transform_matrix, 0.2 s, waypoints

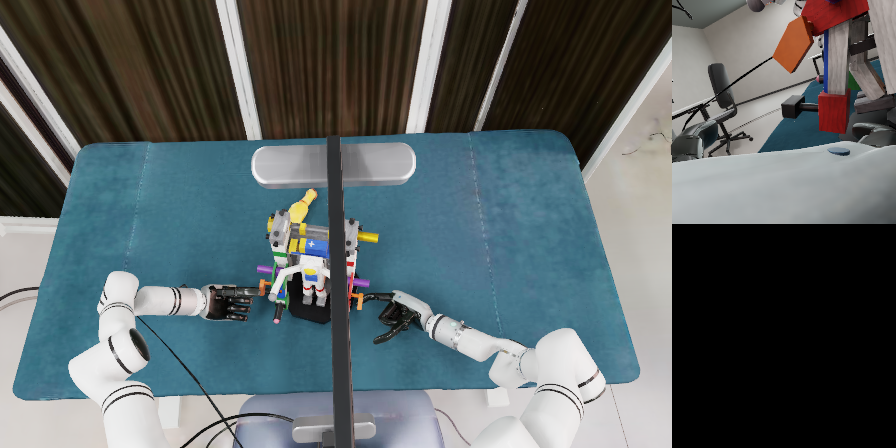R 358 -88 76, -22 97 15, 90 26 -35, 104, tips -15 69 143, -23 160 147, -24 69 86, -40 74 74, -55 78 62. L 429 139 108, 2 -98 20, 36 -18 -91, 99, tips -10 68 142, 0 157 149, 10 72 83, 28 75 80, 45 79 71. Camera -43 0 1238, 49 -2 -87, -6 -100 -1
right matrix: 0.377 0.900 -0.217 0.358 -0.054 0.256 0.965 -0.088 0.925 -0.352 0.145 0.076; gripper: 0.104; thumb: -0.015 0.069 0.143; index: -0.023 0.160 0.147; middle: -0.024 0.069 0.086; ring: -0.040 0.074 0.074; little: -0.055 0.078 0.062
left matrix: -0.931 0.365 0.015 0.429 -0.087 -0.181 -0.980 0.139 -0.355 -0.913 0.200 0.108; gripper: 0.099; thumb: -0.010 0.068 0.142; index: 0.000 0.157 0.149; middle: 0.010 0.072 0.083; ring: 0.028 0.075 0.080; little: 0.045 0.079 0.071

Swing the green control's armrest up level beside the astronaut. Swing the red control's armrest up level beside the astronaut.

right matrix: 0.378 0.900 -0.218 0.359 -0.054 0.257 0.965 -0.080 0.924 -0.353 0.146 0.075; gripper: 0.106; thumb: -0.015 0.070 0.143
left matrix: -0.931 0.365 0.015 0.427 -0.086 -0.178 -0.980 0.132 -0.355 -0.914 0.197 0.107; gripper: 0.106
